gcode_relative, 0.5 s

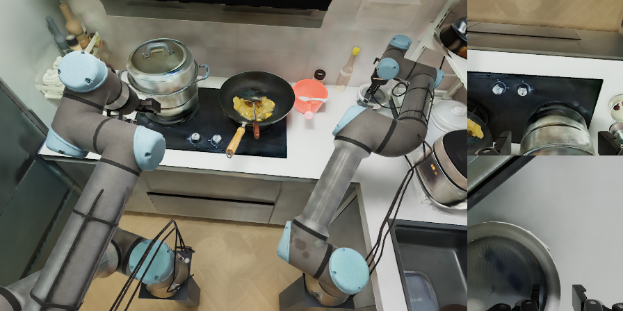R 823 -577 79, 0 0 -100, -76 65 0, 36. L 373 343 424, 47 1 -88, -2 100 -1, 87. Camera -162 49 1031, 55 1 -84, 4 -100 1

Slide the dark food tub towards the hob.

T1 G91 G1 X0.3 Y-0.2 Z-4.7 A0.0 B0.0 C0.0 S35.0
